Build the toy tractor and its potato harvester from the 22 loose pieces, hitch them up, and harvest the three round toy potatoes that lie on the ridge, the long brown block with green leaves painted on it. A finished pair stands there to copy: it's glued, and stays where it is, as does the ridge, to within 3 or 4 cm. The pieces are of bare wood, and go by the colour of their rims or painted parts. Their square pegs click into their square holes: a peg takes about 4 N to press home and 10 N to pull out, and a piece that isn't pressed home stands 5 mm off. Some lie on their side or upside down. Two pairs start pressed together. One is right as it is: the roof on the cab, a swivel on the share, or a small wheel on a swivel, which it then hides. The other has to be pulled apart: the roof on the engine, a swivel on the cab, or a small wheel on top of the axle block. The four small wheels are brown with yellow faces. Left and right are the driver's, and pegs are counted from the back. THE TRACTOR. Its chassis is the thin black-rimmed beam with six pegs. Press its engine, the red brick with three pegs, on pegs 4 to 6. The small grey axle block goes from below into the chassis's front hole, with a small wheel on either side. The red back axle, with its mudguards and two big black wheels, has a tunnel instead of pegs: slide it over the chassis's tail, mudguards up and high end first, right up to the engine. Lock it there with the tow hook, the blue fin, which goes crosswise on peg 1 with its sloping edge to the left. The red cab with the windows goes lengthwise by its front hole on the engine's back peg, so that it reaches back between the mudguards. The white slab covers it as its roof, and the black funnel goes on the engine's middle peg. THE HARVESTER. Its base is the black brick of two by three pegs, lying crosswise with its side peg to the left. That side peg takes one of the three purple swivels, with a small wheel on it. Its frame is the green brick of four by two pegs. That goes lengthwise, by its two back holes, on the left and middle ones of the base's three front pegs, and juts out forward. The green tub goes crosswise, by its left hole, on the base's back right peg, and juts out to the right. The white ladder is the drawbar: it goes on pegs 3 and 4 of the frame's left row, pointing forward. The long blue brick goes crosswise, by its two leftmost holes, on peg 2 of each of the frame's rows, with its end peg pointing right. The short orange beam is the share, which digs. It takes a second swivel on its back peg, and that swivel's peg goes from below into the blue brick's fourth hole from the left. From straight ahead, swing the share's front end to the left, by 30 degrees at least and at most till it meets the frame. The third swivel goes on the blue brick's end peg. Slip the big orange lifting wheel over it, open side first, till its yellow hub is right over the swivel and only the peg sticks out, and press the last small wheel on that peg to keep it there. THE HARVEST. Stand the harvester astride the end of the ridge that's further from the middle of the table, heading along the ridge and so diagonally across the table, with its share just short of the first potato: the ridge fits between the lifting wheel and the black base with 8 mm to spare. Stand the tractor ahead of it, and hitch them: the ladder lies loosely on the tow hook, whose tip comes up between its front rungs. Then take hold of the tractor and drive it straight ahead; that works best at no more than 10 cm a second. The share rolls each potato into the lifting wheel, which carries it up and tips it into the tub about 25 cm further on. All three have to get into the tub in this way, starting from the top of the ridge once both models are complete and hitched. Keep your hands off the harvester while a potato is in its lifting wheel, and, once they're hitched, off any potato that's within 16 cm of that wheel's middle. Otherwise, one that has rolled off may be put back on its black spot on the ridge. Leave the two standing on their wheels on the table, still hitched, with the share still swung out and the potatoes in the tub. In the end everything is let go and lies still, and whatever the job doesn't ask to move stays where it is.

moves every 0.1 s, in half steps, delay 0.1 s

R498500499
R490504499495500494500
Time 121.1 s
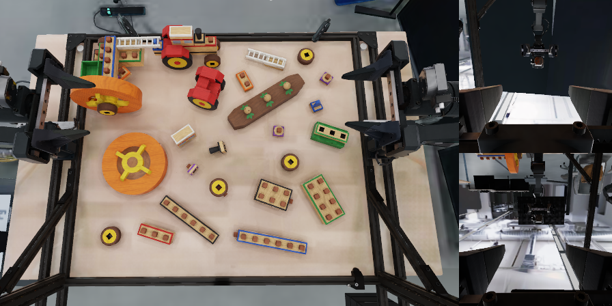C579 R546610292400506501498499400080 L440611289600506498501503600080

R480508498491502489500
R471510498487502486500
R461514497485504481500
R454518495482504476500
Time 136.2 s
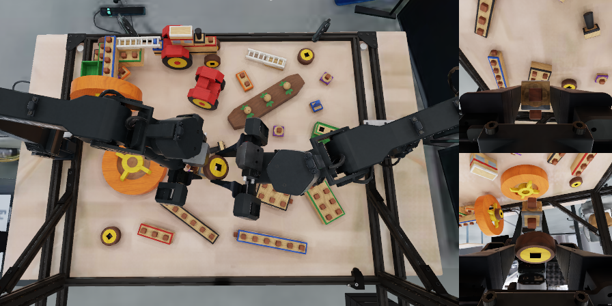C579 R490638267413549507485487402051 L482653267545587481518513598031

hold
hold
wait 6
R499504510498504499490
R503518540499510496490
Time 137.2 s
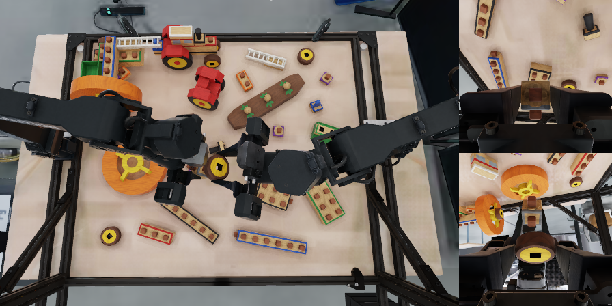C579 R491637267413549507485487402051 L482654267545587481518513598031

R509536582498520491490
R520552623498530487490
R535566652497538482490
R556576671494546479490
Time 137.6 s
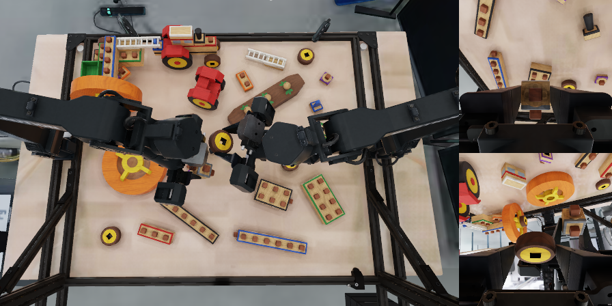C579 R494645285419555520468488406051 L482654267545587481518513598031

R583586681492552477490
R610592680490556476490
R633596670488560478490
R654596651483562478490
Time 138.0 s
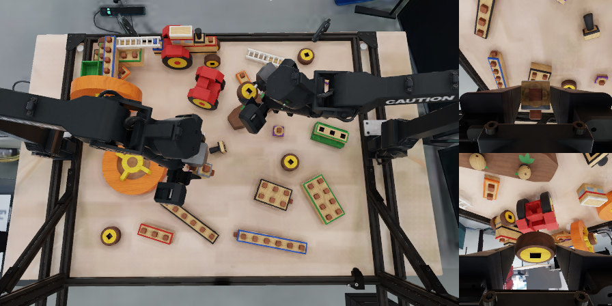C579 R512662321441568543435491425051 L482654267545587481518513598031

R665592626483562480490
R672588596482560482490
R666580565482556484490
R657572542481552486490
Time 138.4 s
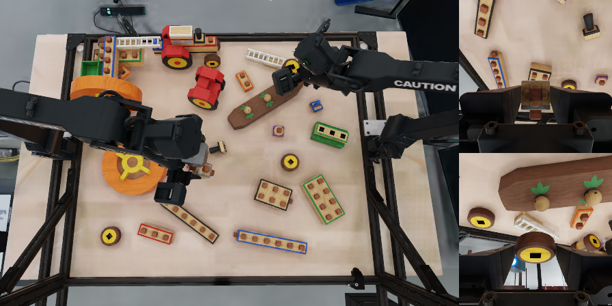C579 R545680345472580553409495460051 L482654267545587481518513598031

R636560521484546489490
R610548507488538492490
R579536500489528495490
R549520498492518498490
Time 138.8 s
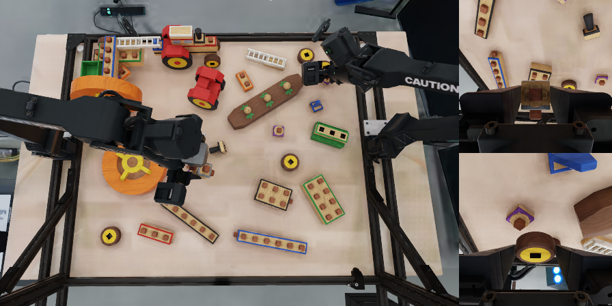C579 R573691349495587549400499492051 L482654267545587481518513598031

R518508497498506499490
hold
hold
hold
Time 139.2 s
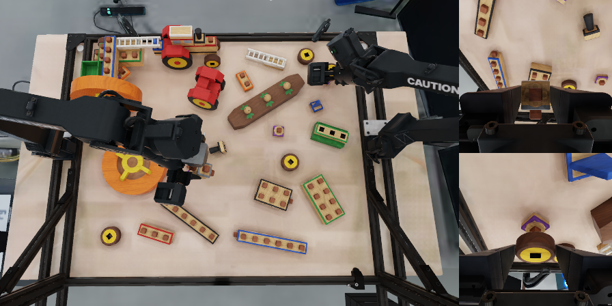C579 R575692348497588548400499494051 L482654267545587481518513598031

hold
R499500502500504500490
R500500500500506500490
R500500500500508500490
R500500500500510500490
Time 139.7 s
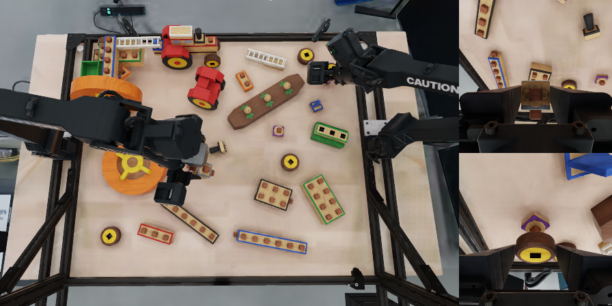C579 R575692348498588548400499497051 L482654267545587481518513598031

R500502500500510500490
R500502500500510500490
R500500500500508500490
R500500500498508499490
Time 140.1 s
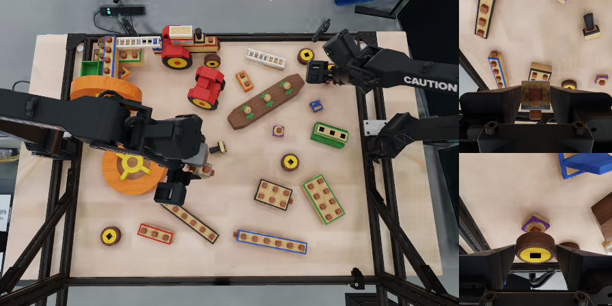C579 R575693348501588548400499503051 L482654267545587481518513598031

R500502500500510500490
R500502500500510500490
R500502500500508500490
R499500502500508500490
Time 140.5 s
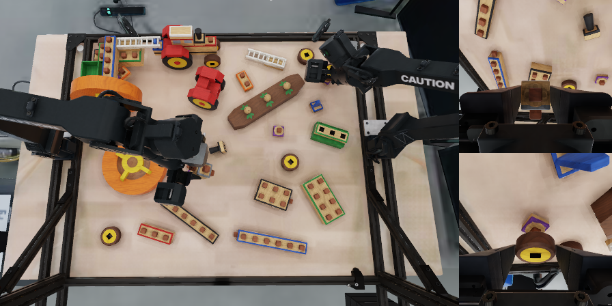C579 R575693348504588548400500510051 L482654267545587481518513598031

R500500500500510500490
R500500500500510500490
R500500500500510500490
R500500500500508500490
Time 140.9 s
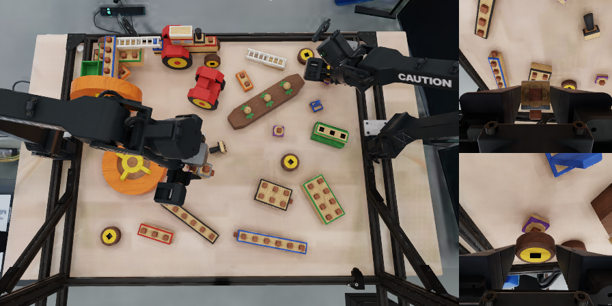C579 R575693348507588548401500515051 L482654267545587481518513598031

R500500500500508500490
R500502500500510500490
R500502500500510500490
R500502500500510500490
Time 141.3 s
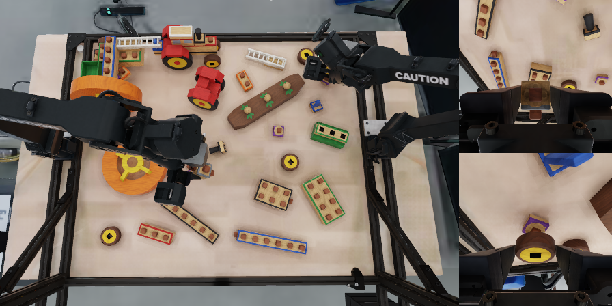C579 R575693348510588547402500521051 L482654267545587481518513598031

R500500500500508500490
R499500502500508500490
R500500500500510500490
R500500500500510500490
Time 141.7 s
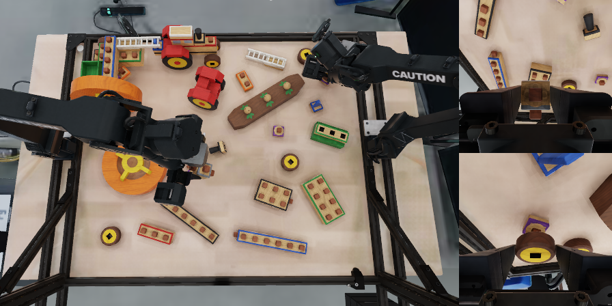C579 R575693348512588546403500526051 L482654267545587481518513598031

R498502499500510500490
R500502500500508500490
R500500500500508500490
R500500500500510500490
